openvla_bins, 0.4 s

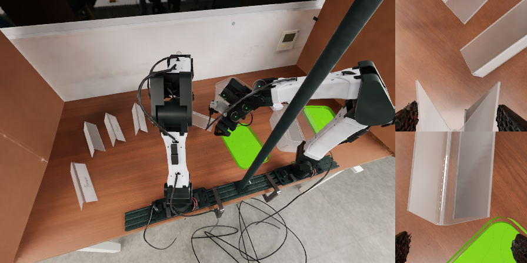R 98 -22 699, -41 40 82, 43 -71 56, 82. L -79 -91 752, -14 59 80, 48 -66 57, 61. Camera 667, 0 -61 -79

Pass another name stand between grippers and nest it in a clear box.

124 132 125 128 125 127 233 125 129 125 129 125 124 163
